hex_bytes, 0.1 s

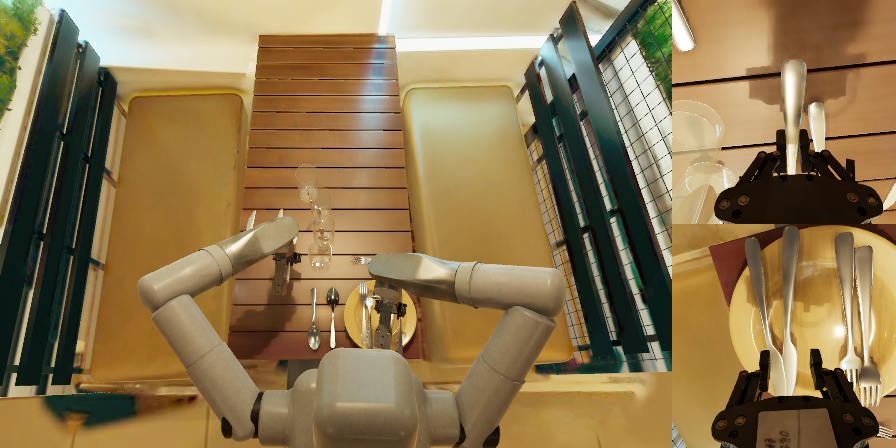R 175 1118 182, 16 97 -19, -96 19 18, 35. L -138 1181 358, -1 100 0, -100 -1 9, 10. Camera 1231, 1 92 39, 100 -1 0

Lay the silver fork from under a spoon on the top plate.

7B18557C57668818527C88AC8448157F07FB7DCFFF
